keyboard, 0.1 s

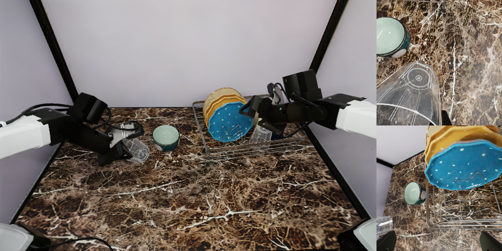R 210 428 542, -51 60 62, 80 60 7, 92. L -187 498 437, 53 80 28, 35 10 -93, 5. Camera 667, 0 65 76, 100 0 0

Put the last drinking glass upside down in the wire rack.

R> a12 r2 s4 k1 q1 j4 L> d11 r9 w3 i1 l4 x5
